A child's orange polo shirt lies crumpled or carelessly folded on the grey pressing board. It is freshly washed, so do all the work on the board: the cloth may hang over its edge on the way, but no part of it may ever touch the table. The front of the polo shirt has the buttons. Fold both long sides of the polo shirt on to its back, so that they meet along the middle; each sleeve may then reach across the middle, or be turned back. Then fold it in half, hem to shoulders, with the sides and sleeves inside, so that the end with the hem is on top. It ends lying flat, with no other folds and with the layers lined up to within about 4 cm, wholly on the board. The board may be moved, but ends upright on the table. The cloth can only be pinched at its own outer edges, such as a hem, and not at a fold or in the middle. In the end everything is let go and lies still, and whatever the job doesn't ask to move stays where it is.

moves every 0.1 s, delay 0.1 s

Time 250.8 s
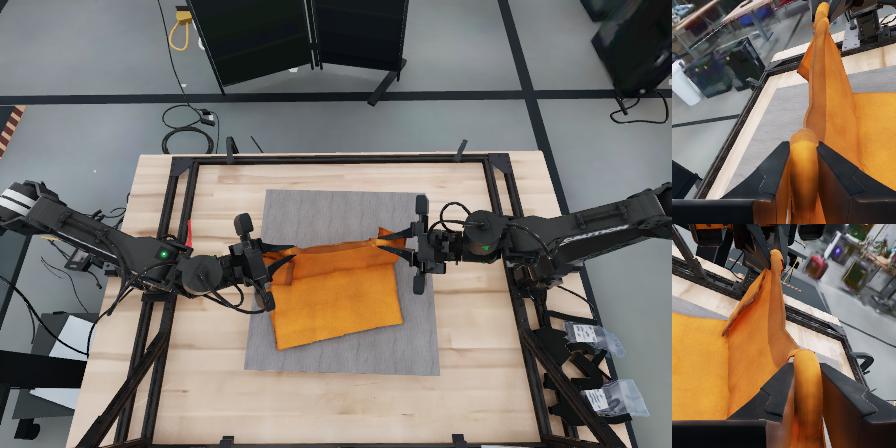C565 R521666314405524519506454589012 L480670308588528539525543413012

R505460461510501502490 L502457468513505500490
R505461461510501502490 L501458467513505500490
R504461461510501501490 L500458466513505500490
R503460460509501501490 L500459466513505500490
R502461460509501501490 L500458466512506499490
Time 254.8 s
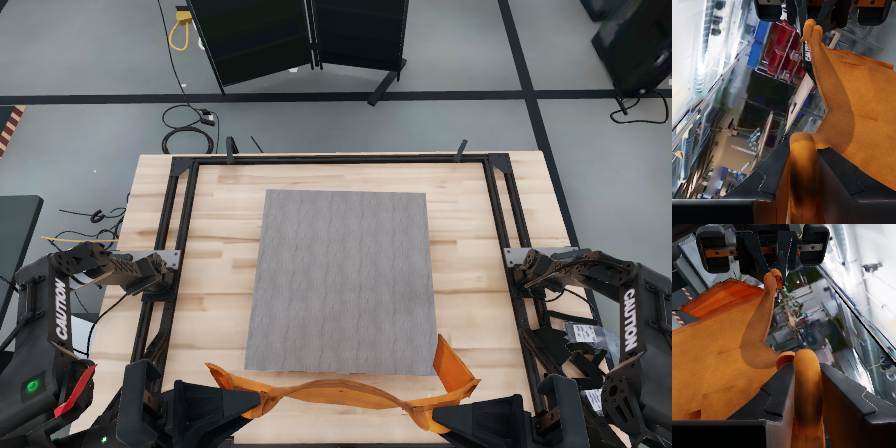C565 R523598243405497531515409539012 L482603246596500528511592461012

hold
hold
hold
hold
hold
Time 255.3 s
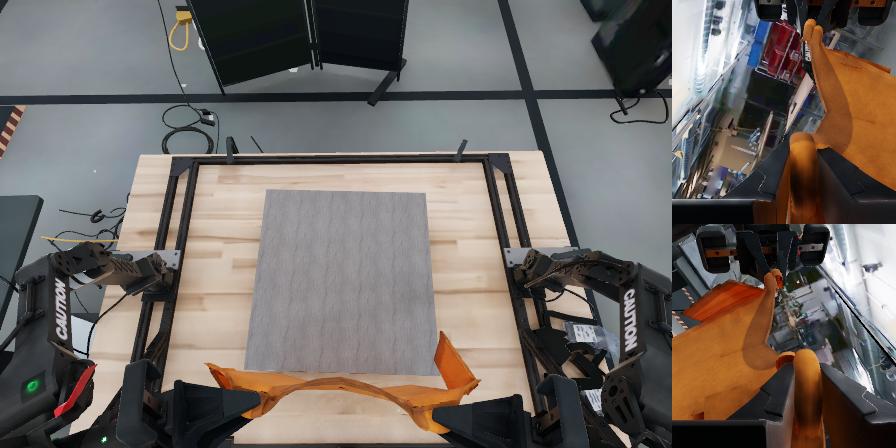C565 R523598243405497531515409539012 L482603246596500528511592461012

hold
hold
hold
hold
hold
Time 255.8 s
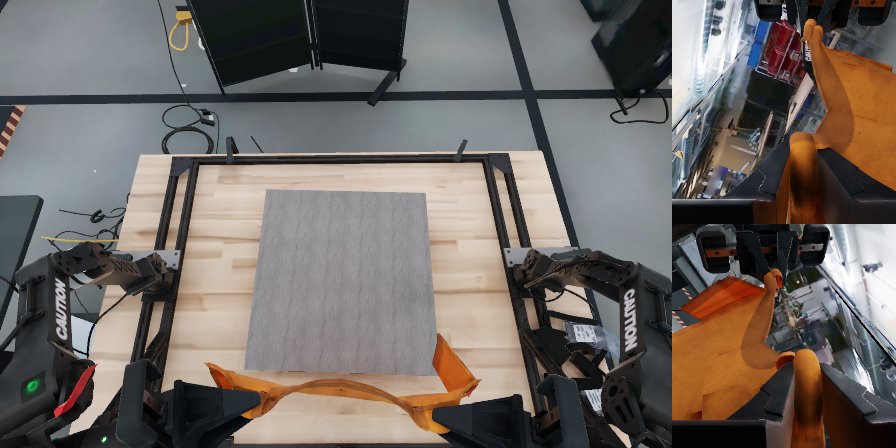C565 R523598243405497531515409539012 L482603246596500528511592461012

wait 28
R500504500 L501503500
R500506502499501500490 L501505502499499500490
R500509503498501500490 L502510504498499500490
R500510506497502500490 L501512505497498500490
R500511507496502500490 L501512507496498500490
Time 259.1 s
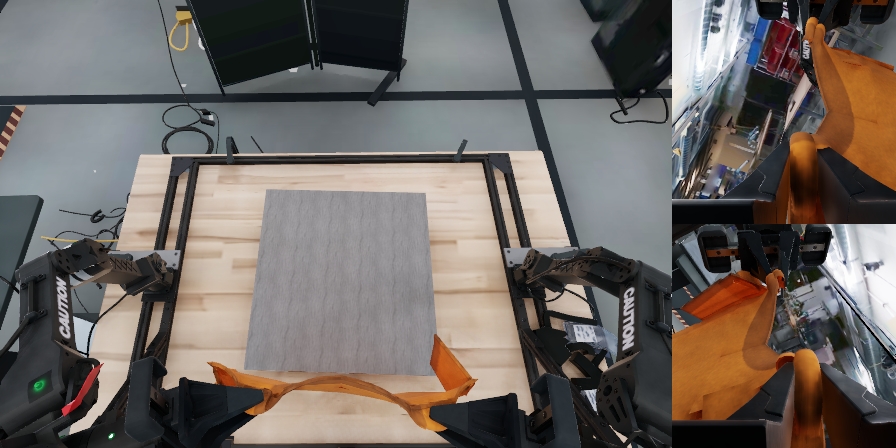C565 R523601244405498532515409539012 L483606247596501529511591460012

R500510509496503500490 L501510508496498501490
R501508512495503500490 L500507512495497501490
R500506514495503500490 L500506514495497501490
R500505514495503500490 L500506514495497500490
R500504513495503500490 L501504513496497500490
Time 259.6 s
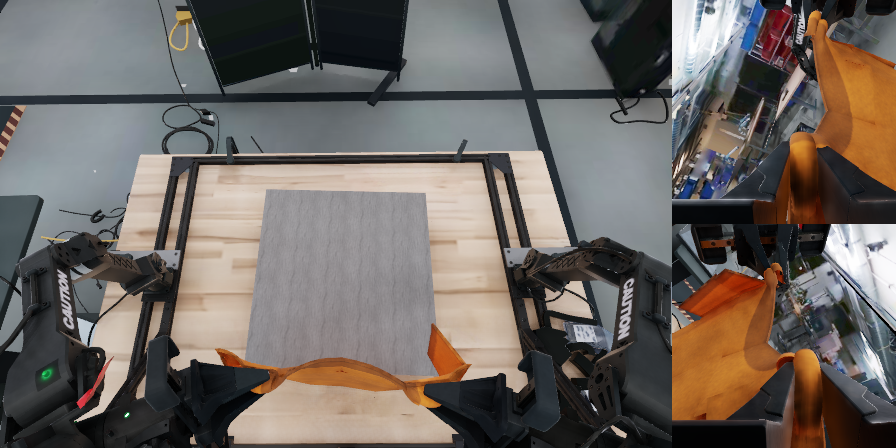C565 R523606249407501536517413545012 L483610252594504533512588453012

R501503513496502500490 L501503512497498500490
R500502514496502500490 L501502514497497500490
R500501515496502500490 L501502515497497500490
R501501516495502500490 L500502516497498501490
R501502515495502500490 L500502515498498501490
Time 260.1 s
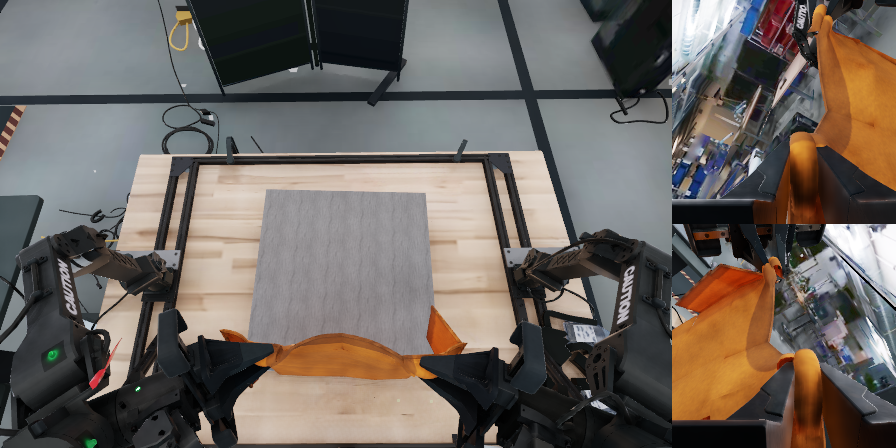C565 R523607256408504540519416551012 L483611259593507537514585449012

R500502516496502500490 L501502516498497500490
R500502515496502500490 L501502515498497500490
R501501510497502500490 L500501510
R501501510 L500502510499500500490
R500502512498500500490 L500503513
